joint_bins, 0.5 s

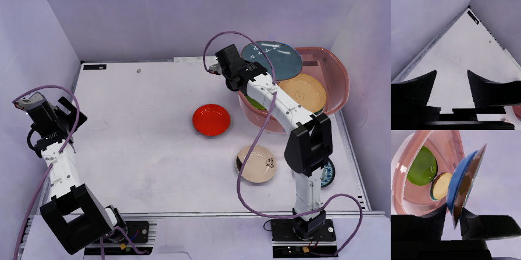R joints 31 115 109 -49 46 -45, 470 -193 239, 71 -44 -56, 48 -28 83, 29. L joints 32 71 52 -15 7 -19, 328 467 183, 76 34 -55, 57 -75 32, 82. Camera -171 20 961, 51 2 -86, 0 -100 -3

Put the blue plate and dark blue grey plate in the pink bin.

92 138 92 155 137 149 0 128 128 128 128 128 128 255
